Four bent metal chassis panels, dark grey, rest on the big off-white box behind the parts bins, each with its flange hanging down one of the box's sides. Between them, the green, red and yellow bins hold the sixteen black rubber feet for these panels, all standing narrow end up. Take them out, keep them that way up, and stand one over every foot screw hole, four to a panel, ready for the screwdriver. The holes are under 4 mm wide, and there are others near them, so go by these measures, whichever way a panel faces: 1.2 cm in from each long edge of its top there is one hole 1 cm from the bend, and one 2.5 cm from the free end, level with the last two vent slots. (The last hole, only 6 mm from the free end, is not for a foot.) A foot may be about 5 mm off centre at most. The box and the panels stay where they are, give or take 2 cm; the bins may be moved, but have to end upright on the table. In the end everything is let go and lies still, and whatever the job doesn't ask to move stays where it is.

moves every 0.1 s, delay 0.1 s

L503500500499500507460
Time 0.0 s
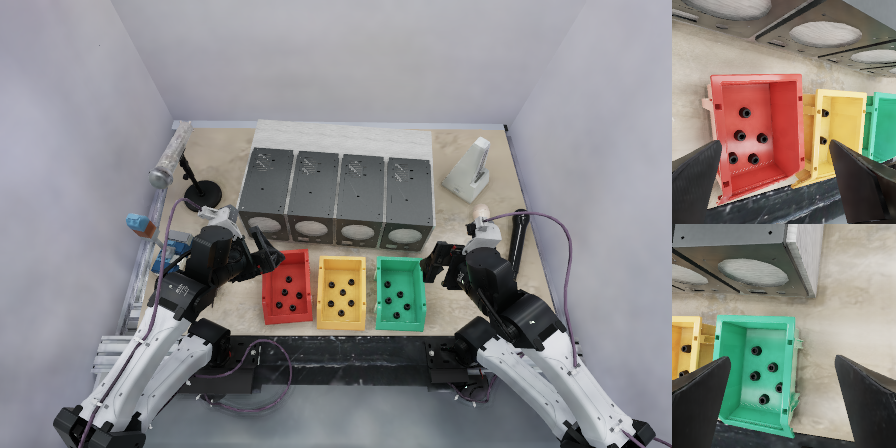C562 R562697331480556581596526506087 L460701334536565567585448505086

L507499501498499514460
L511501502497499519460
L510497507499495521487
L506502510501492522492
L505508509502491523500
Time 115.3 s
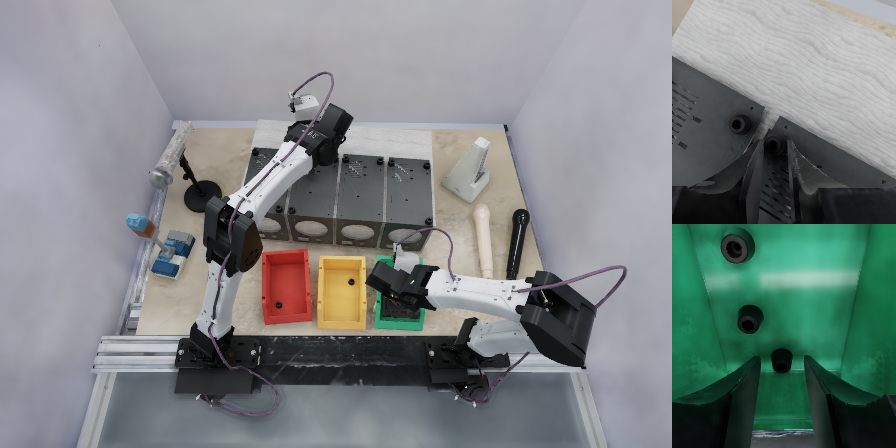C562 R542740312502597526600500495037 L477693407460559570590509543016

hold
R501499499499500500474 L499500499500500500515
R501499500500500500474 L499500499500500500515
R501499499500499500482 L500500500500500500513
R500499499500499500495 L501499501
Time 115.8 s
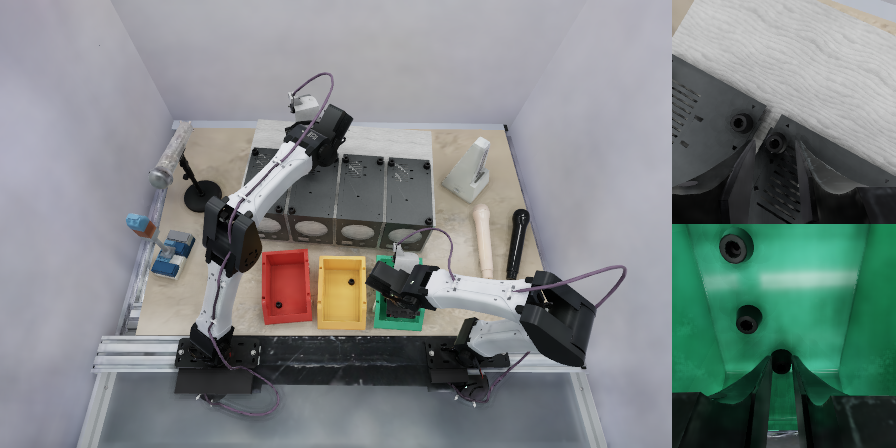C562 R542740312502597526600500495017 L476693407460559570590510543030

R501494499500500500495 L502491498500501500500
R501490500500500500495 L503484495
R501483500500500500505 L507477485499504498500
R500477501 L510473475499506498500
R497469504502499502500 L512478463497509497500
R495464506503498502500 L517483455496511496500
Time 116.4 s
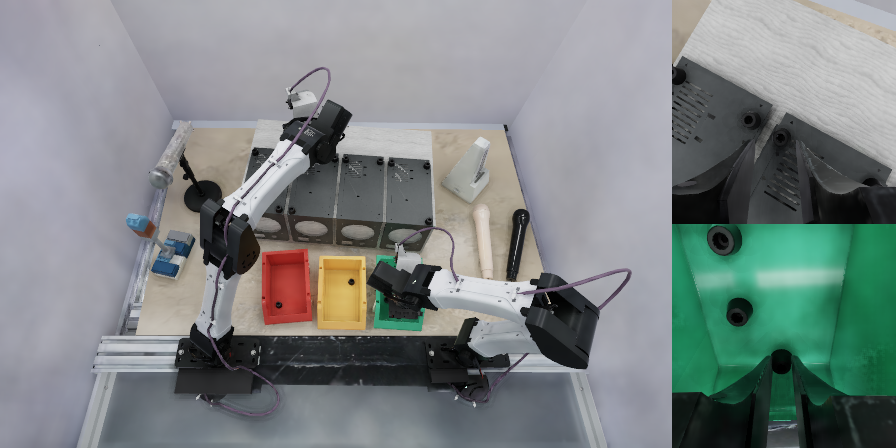C562 R543738312503597525600498495017 L476687404462558572590507542031

R497460508504497502500 L519494451494513497500
R499457509504496500500 L520502452493513497500
R500455515504495499500 L520509454493513497500
R500453520504494499500 L521510455493513496500
R501454524503493498500 L522509456494513495500
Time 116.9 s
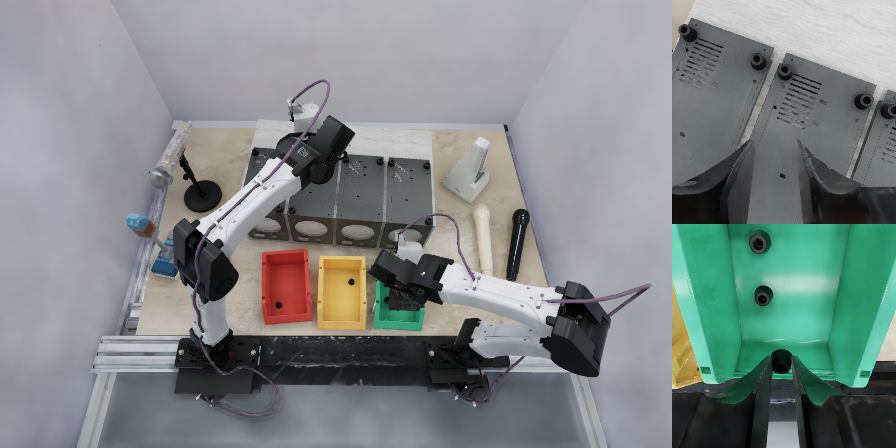C562 R541725315499596529600502498017 L481681386473561574595506529031

R501457525502492498500 L524507457495512494500
R500460526501491497500 L524509457495512494500
R499464527500490497500 L525512457495512494500
R497466526499490498500 L524517458494512494500
R496466525498489499500 L525520459494512494500
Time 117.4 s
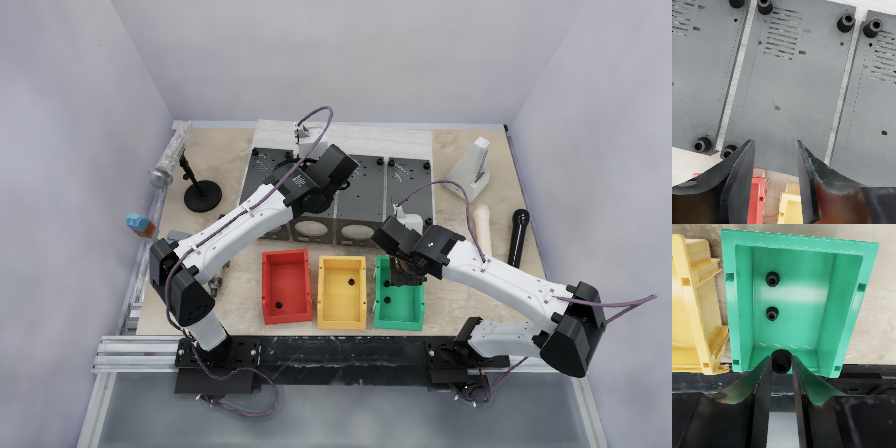C562 R540711326499595532600500504017 L486681369487565575599502515031

R495467524497489500500 L525524460494512494500
R494468523497489500500 L526527461494512494500
R494470522497489501500 L526531463494512494500
R494471521497489501500 L526532465494512494500
R494473521497490501500 L526535468494511494500
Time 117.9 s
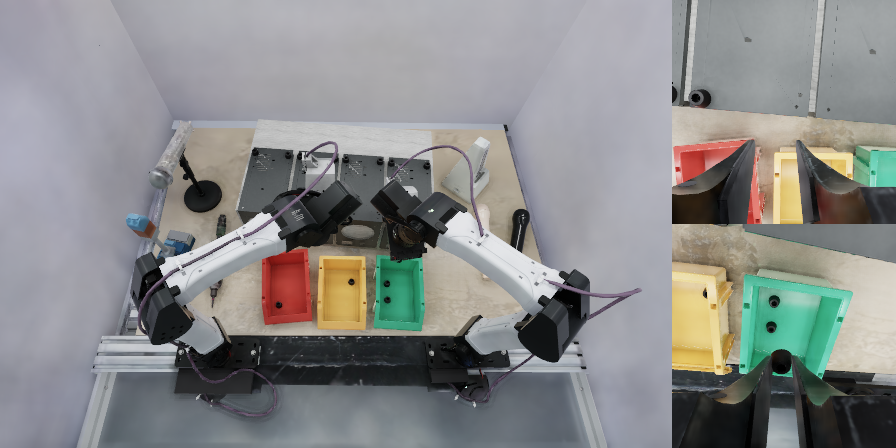C562 R539700337498595531599498513017 L492689354500569573600498501031

R493475521497490501500 L527536469494511494500
R494477520497490501500 L527538472495510494500
R494479519497491502500 L527539473495510494500
R494480520497491502500 L527540476495510493500
R494481521498491502500 L528541478494510493500
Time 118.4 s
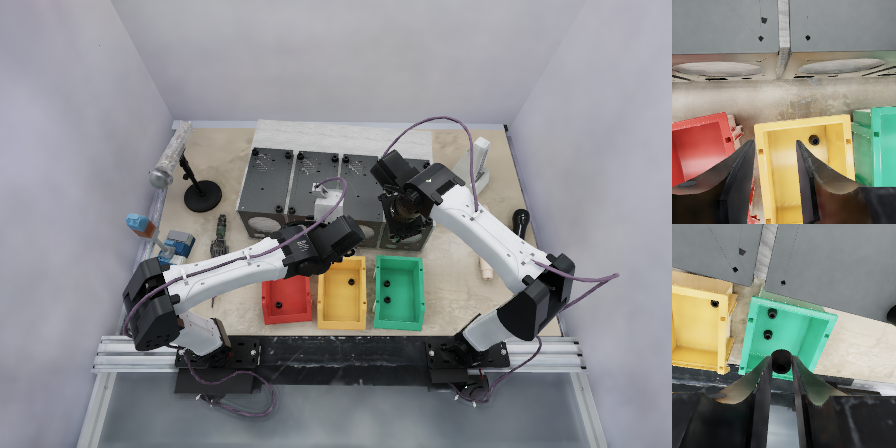C562 R538693347496596529598497522017 L497702343511572569599495489031

R494483522498491502500 L529541481494510493500
R494485522498491502500 L531542483494510493500
R494489520498492502500 L531543486493510494500
R494492517498493503500 L528545488493509496500
R495495511498494503500 L525541490493509497500
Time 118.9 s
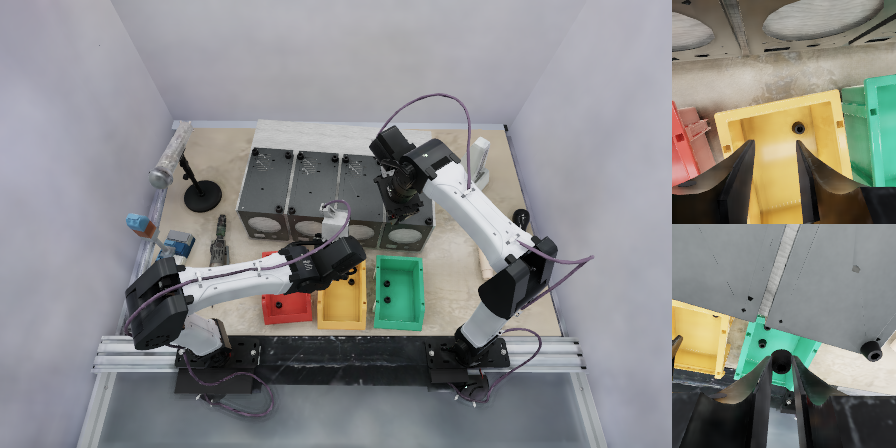C562 R536690356495596527596497529017 L503715338521573565598488482031

R496496508498495503500 L521536491494508498500
R495497507499496504500 L519531492495508499500
R494497506500497504500 L516529493496507500500
R494497506500497504500 L513528492496507501500
R494497506501498504500 L509525492496506502500
